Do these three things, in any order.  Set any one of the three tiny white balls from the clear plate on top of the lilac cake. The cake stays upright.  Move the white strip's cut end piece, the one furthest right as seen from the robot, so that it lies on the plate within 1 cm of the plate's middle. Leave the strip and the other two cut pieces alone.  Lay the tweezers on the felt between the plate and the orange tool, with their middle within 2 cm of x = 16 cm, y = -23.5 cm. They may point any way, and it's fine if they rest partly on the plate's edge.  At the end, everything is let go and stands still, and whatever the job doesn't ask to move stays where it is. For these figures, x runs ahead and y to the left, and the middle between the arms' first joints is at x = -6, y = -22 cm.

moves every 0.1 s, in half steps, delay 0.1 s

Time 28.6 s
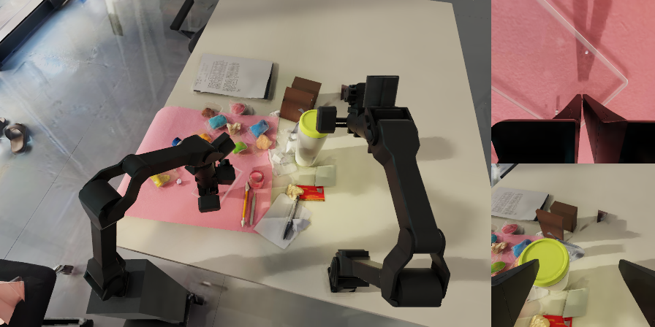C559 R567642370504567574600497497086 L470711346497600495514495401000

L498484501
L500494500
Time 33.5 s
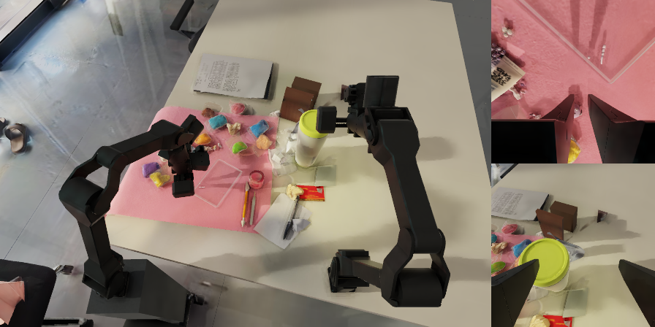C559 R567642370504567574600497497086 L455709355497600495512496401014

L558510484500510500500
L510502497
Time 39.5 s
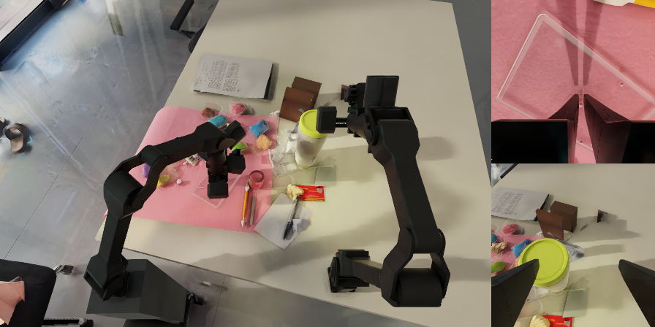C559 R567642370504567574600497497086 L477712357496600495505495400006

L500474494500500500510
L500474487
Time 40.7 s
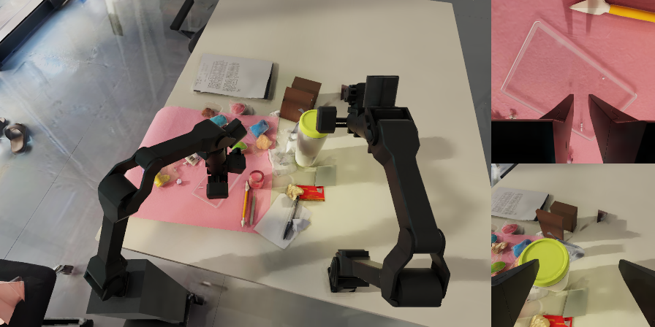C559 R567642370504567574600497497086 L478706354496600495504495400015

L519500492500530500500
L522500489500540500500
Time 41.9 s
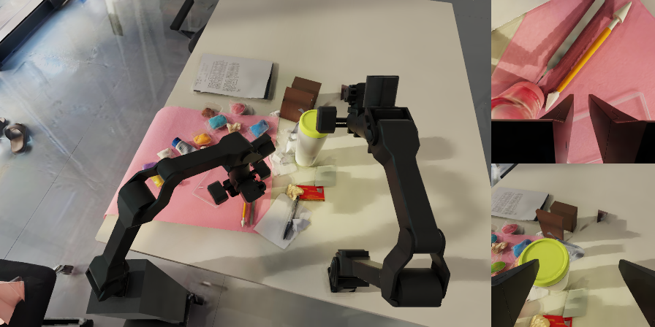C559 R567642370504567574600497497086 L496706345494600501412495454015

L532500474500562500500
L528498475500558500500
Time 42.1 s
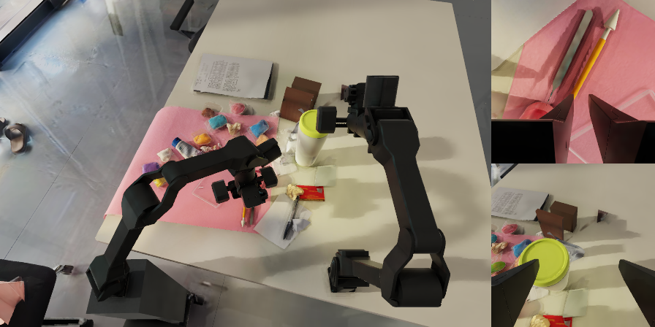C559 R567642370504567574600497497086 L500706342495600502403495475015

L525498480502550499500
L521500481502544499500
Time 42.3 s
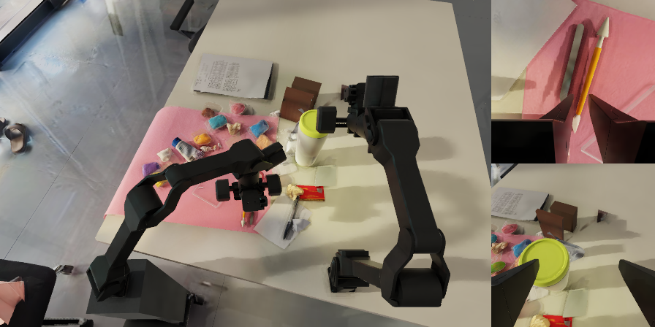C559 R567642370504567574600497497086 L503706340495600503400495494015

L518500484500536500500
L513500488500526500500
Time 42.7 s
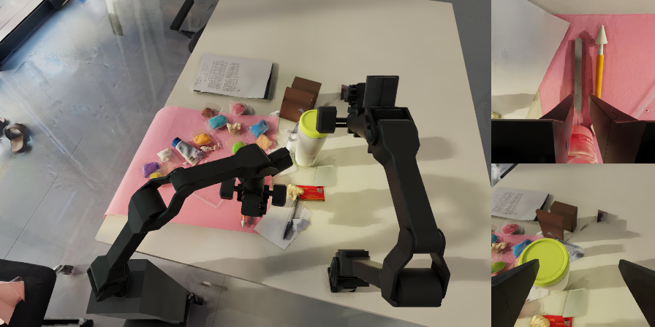C559 R567642370504567574600497497086 L506706337496600504401496516015

hold
hold
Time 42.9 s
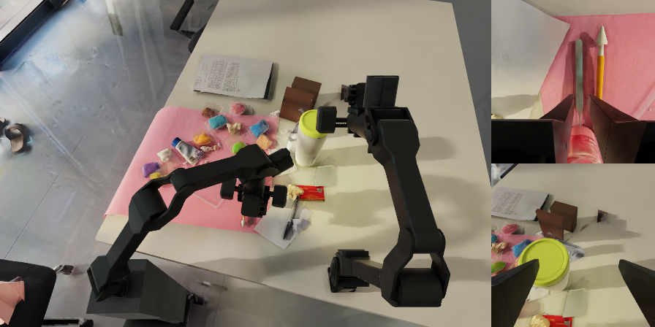C559 R567642370504567574600497497086 L507707337496600504402496517015

hold
hold
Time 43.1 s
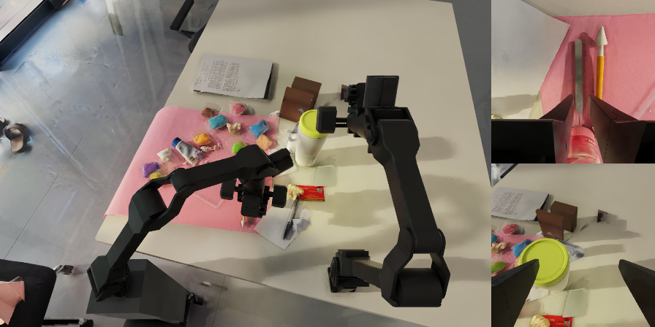C559 R567642370504567574600497497086 L507707337496600504402496517015

L500512500
L501522498500498500500
L501526498500496500500
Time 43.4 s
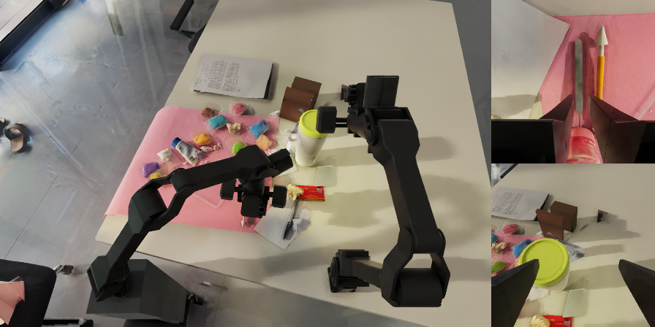C559 R567642370504567574600497497086 L507708337496600504402496517015

L501524498
L500516500500496500500
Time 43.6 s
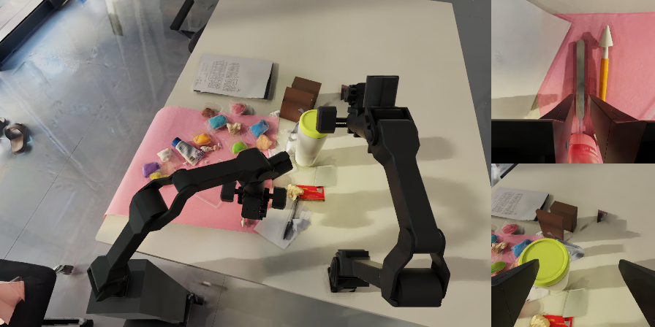C559 R567642370504567574600497497086 L507710337496600504401496516015

L500512500
L500510500
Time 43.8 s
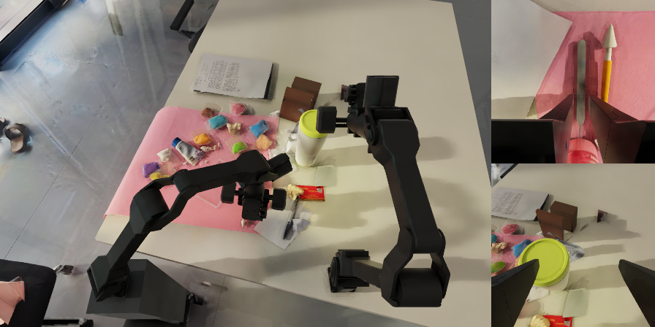C559 R567642370504567574600497497086 L507712337496600504401496515015

L500510500
L500508500
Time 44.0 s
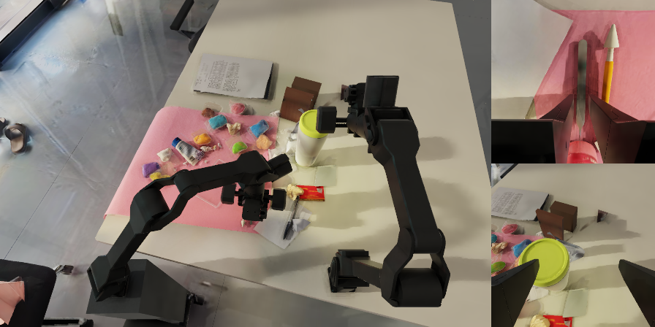C559 R567642370504567574600497497086 L507713337496600504401496514015

L500504500500502500495
L501500502500502500495
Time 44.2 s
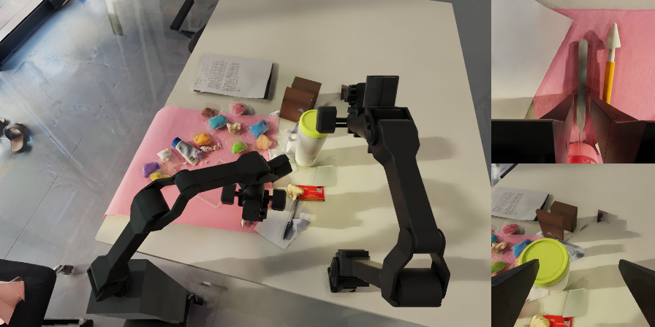C559 R567642370504567574600497497086 L507713337496600504401496514014

L500500500500500500495
L502500499500500500495
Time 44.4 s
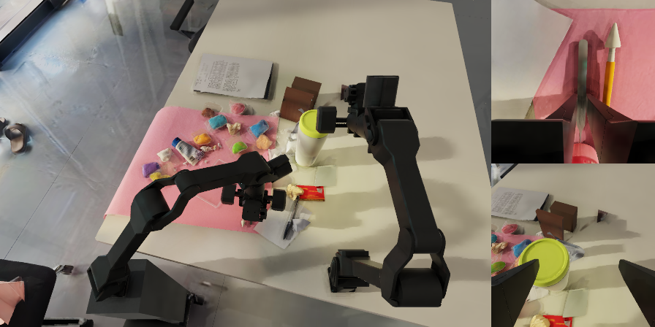C559 R567642370504567574600497497086 L507714337496600504401496515009

L500500500500500500495
L500500500500500500495
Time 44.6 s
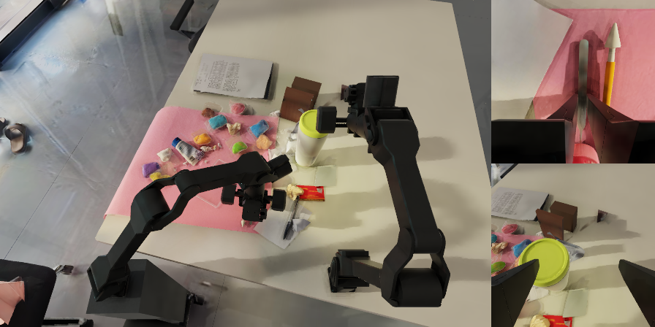C559 R567642370504567574600497497086 L507714337496600504401496515007

L498500501500500500495
L500500500500500500495
L498498494500500500506
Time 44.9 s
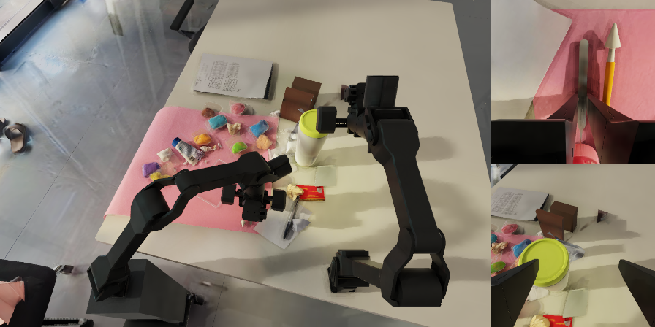C559 R567642370504567574600497497086 L507714337496600504401496515007

L498494488
L499494490
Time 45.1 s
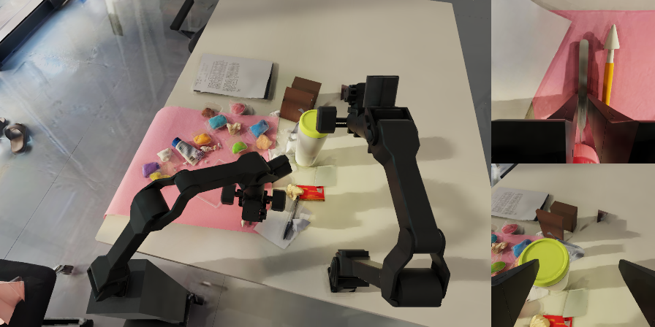C559 R567642370504567574600497497086 L506713336496600504401496515007

L501492496
L499488498
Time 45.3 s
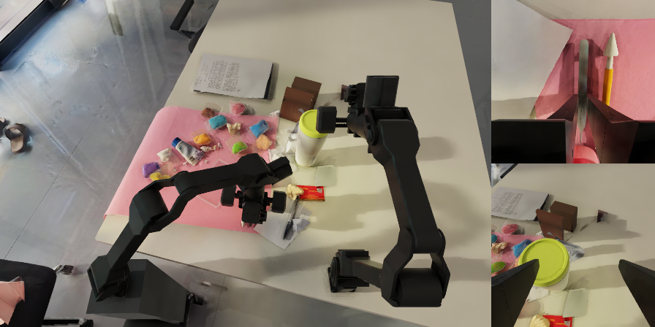C559 R567642370504567574600497497086 L507713335496600504401496515007

L500478500
L500472500
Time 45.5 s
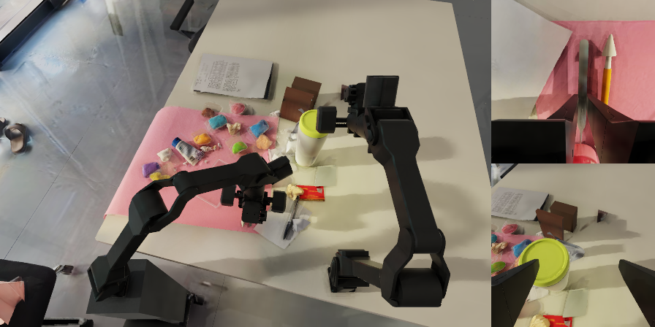C559 R567642370504567574600497497086 L507712335496600504401496515007

L500470500
L500474500
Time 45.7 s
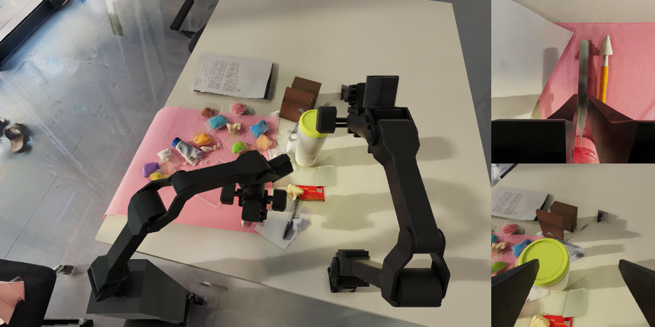C559 R567642370504567574600497497086 L507709335496600504401496515007

L501484502
L500494500
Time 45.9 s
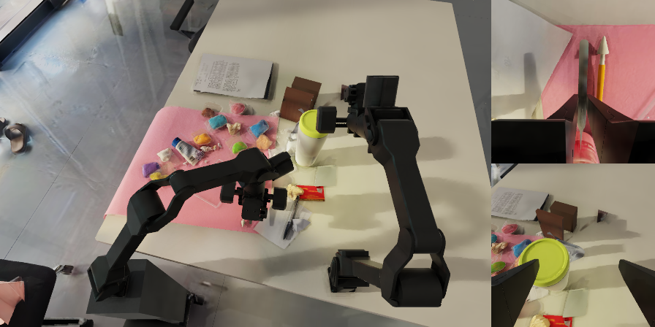C559 R567642370504567574600497497086 L507706335496600504401496515007

hold
hold
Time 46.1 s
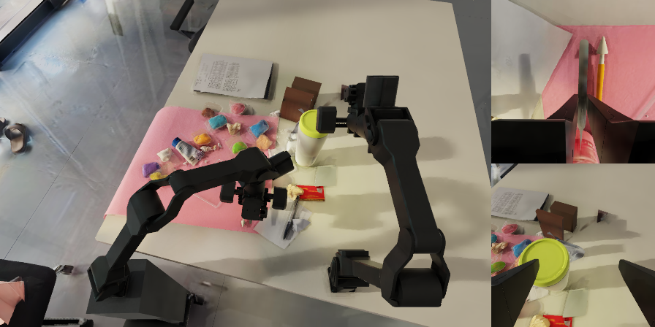C559 R567642370504567574600497497086 L507706335496600504401496515007

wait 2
L490498503
L467502508
L439506512
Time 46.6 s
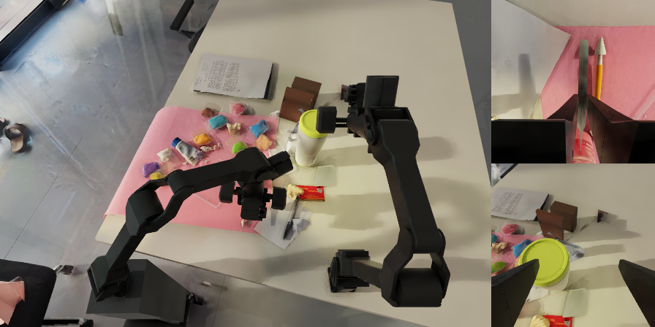C559 R567642370504567574600497497086 L505706335496600504401496515007

L424512511
L426512506
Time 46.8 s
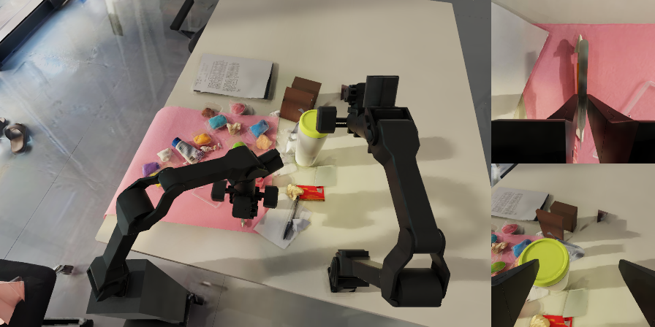C559 R567642370504567574600497497086 L498707336496600504401496514007

L451508502
L479504500
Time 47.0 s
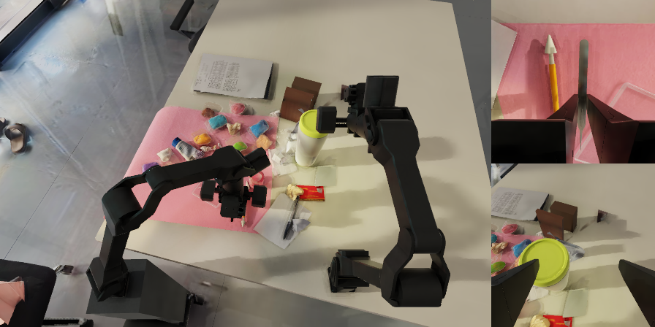C559 R567642370504567574600497497086 L491708337496600504401496514007

hold
hold
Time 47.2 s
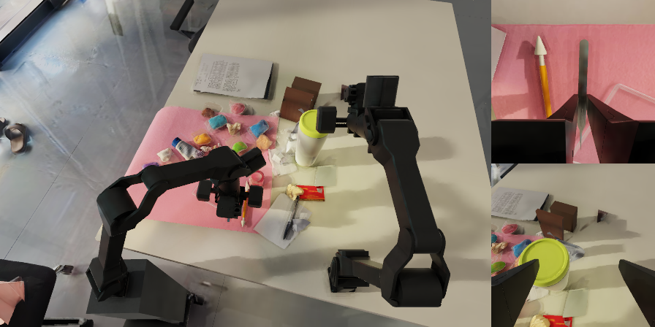C559 R567642370504567574600497497086 L490708337496600504401496515007

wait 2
L500504500
L500508500
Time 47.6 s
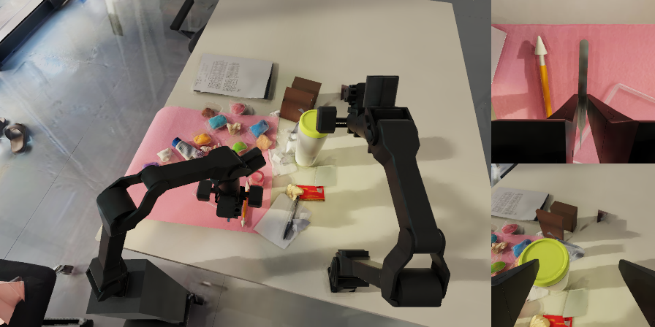C559 R567642370504567574600497497086 L490708337497600504401496515007

L500510500
L500510500
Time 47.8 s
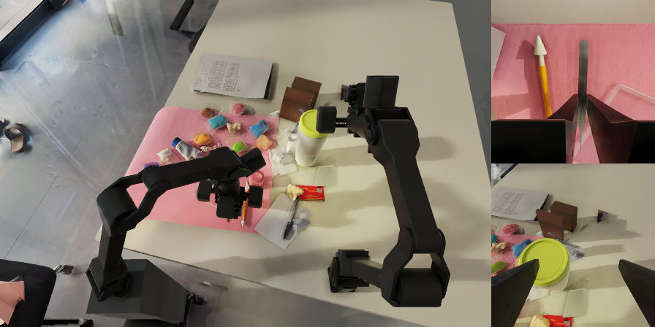C559 R567642370504567574600497497086 L490709337497600505401496515007

L500508500
L499508498
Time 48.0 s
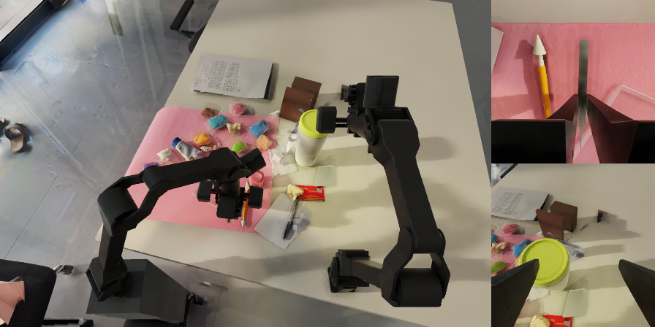C559 R567642370504567574600497497086 L490709337497600505401496515007

L499510498
L500510500
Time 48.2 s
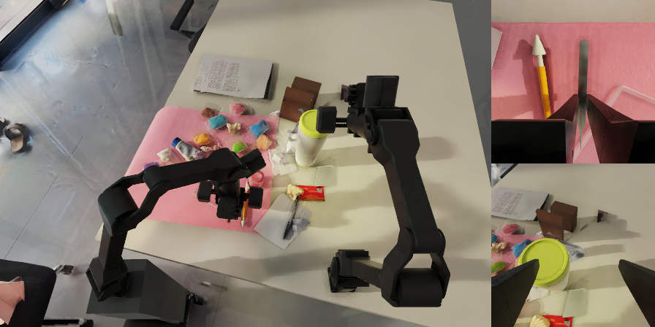C559 R567642370504567574600497497086 L490710337497600505401496515007

L499510498
L499508498
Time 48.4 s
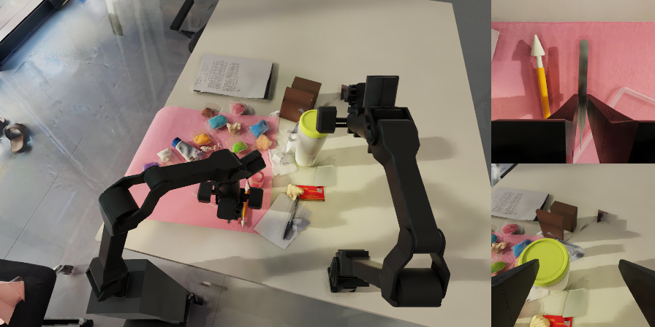C559 R567642370504567574600497497086 L490711337497600505401496515007

L499508498
L500508500
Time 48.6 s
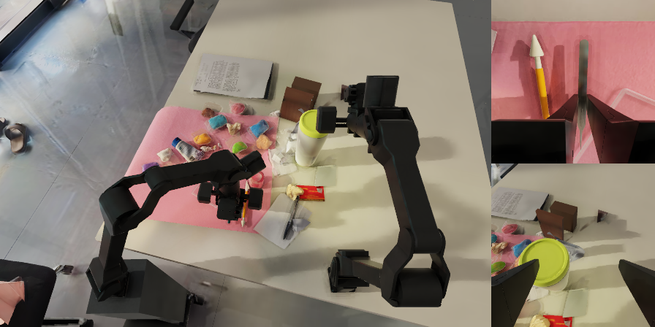C559 R567642370504567574600497497086 L490712337497600505401496515007

L500508500
L498508501
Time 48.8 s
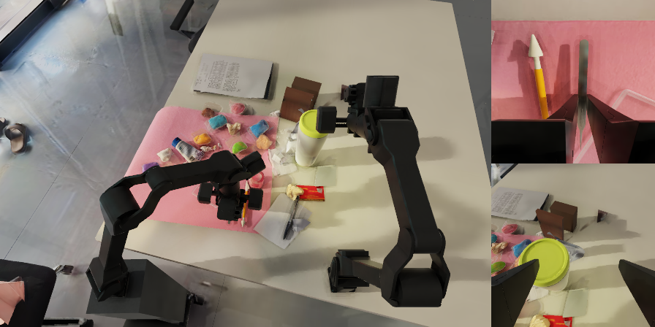C559 R567642370504567574600497497086 L490712337497600505401496515007

L500506500
L499504498501500502514
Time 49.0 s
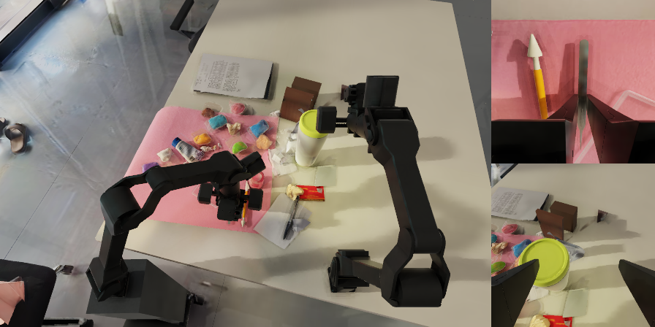C559 R567642370504567574600497497086 L490713337497600505401496515007

L500500500500500500514
L500500500500500500509
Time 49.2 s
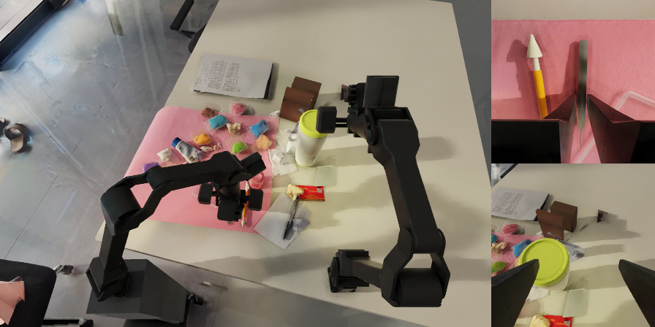C559 R567642370504567574600497497086 L490713337497600504401496515018

hold
hold
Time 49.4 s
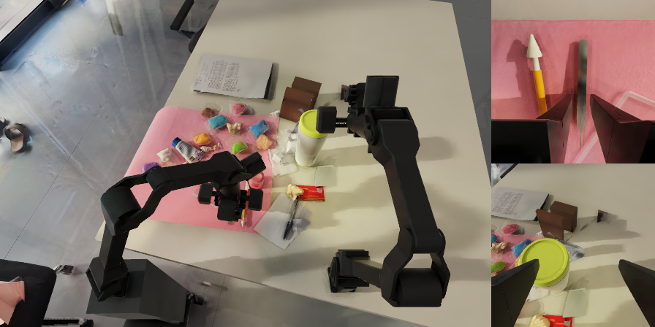C559 R567642370504567574600497497086 L490713337497600504401496515019

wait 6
L500488500
L502456501
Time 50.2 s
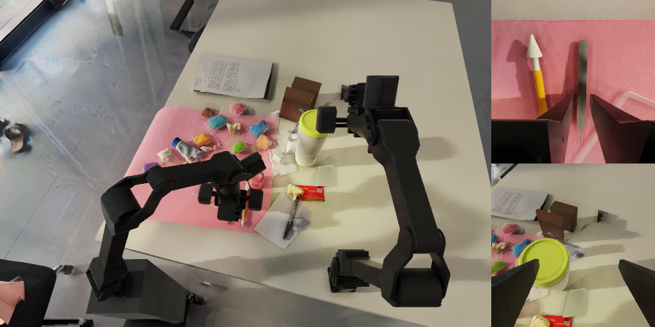C559 R567642370504567574600497497086 L490713337497600505401496515019

L502422501
L498402499
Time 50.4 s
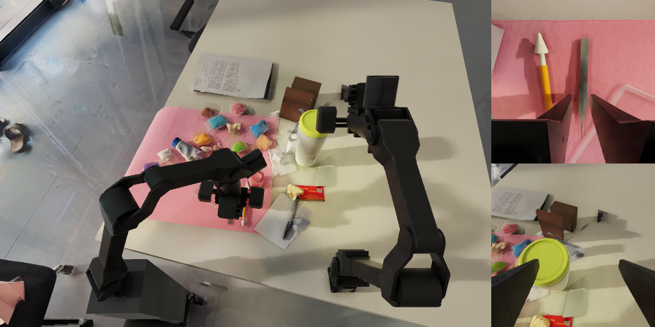C559 R567642370504567574600497497086 L491708337497600505401496515019

L494406495
L494436495
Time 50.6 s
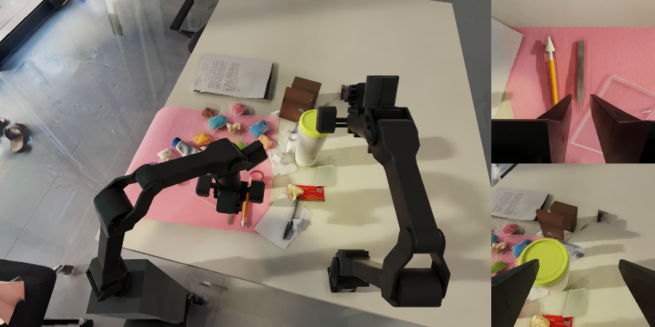C559 R567642370504567574600497497086 L490698337497600505401496515019

L498474499
hold
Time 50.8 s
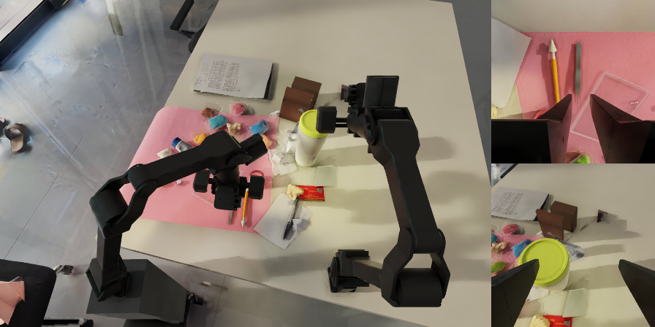C559 R567642370504567574600497497086 L490692337497600505401496515019

hold
hold
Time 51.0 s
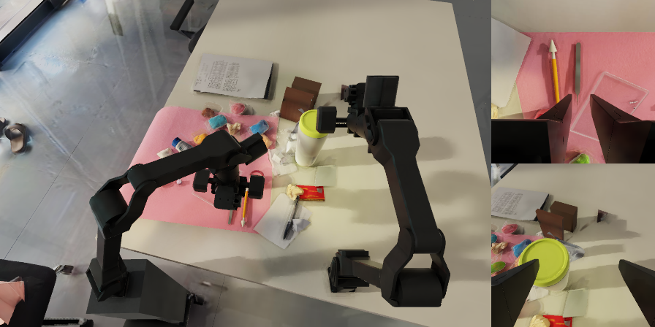C559 R567642370504567574600497497086 L490692337497600505401496515019

hold
hold
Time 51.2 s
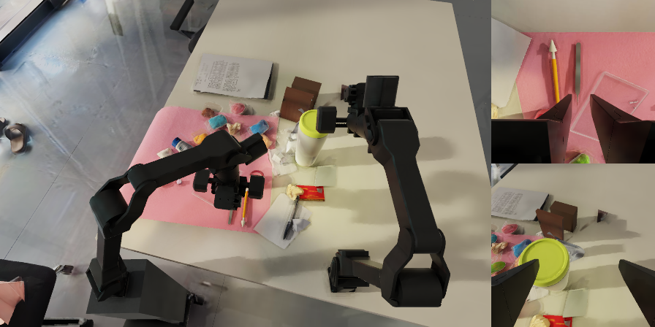C559 R567642370504567574600497497086 L490692337497600505401496515019

hold
hold
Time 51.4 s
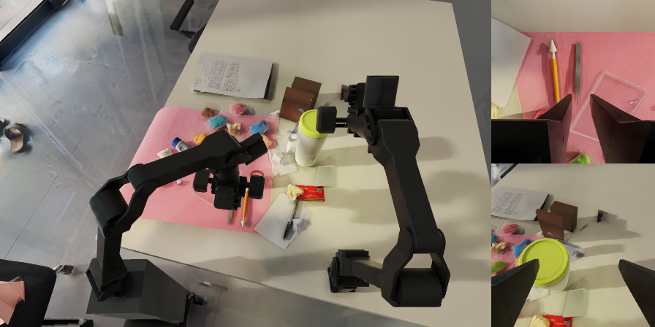C559 R567642370504567574600497497086 L490692337497600505401496515019

hold
hold
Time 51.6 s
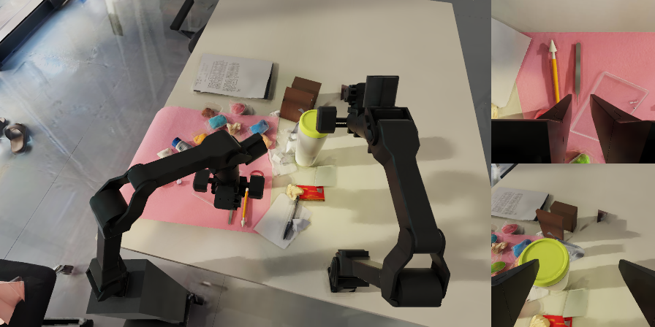C559 R567642370504567574600497497086 L490692337497600505401496515019

hold
hold
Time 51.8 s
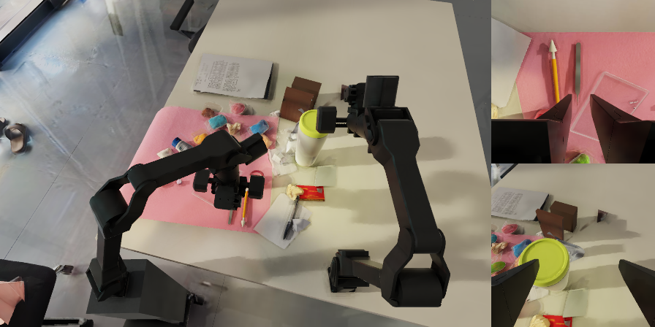C559 R567642370504567574600497497086 L490692337497600505401496515019

hold
hold
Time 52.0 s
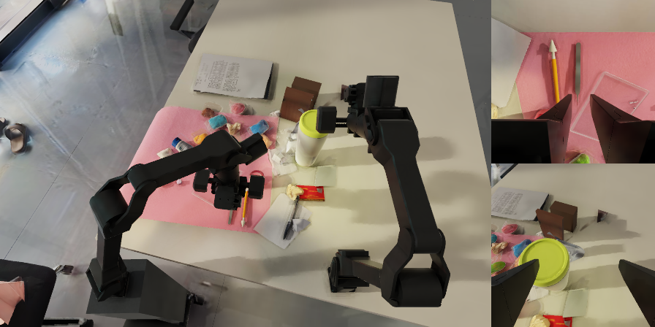C559 R567642370504567574600497497086 L490692337497600505401496515019

done
